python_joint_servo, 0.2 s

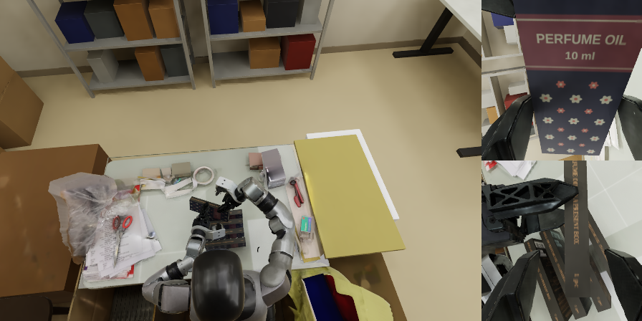R joints -80 -32 36 16 39 82 54, 313 5 189, -2 64 -77, 86 -38 -34, 51. L joints -24 39 -53 -32 69 49 -32, 319 67 143, 92 -23 -32, -29 13 -95, 61. Camera -89 -46 1124, 54 -4 -84, -9 -100 -2
right.servo_j([-1.404, -0.560, 0.625, 0.284, 0.688, 1.423, 0.937])
right.gripper.move(0.051)
left.servo_j([-0.410, 0.682, -0.916, -0.558, 1.210, 0.853, -0.567])
left.gripper.move(0.061)

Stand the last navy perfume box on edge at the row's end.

right.servo_j([-1.366, -0.473, 0.633, 0.347, 0.657, 1.367, 0.884])
right.gripper.move(0.045)
left.gripper.move(0.047)
